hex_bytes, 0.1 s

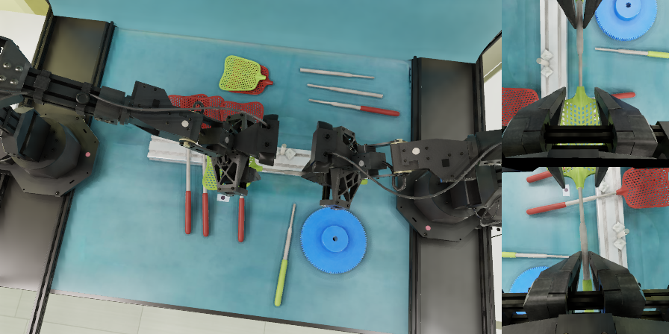R 127 737 208, -59 80 10, 14 -2 99, 8. L 24 728 218, 55 83 -6, -10 0 -99, 35. Camera 897, 1 96 29, 100 -1 0

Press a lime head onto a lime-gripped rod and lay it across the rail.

800800800800800800FFF8337817868007F18076CB
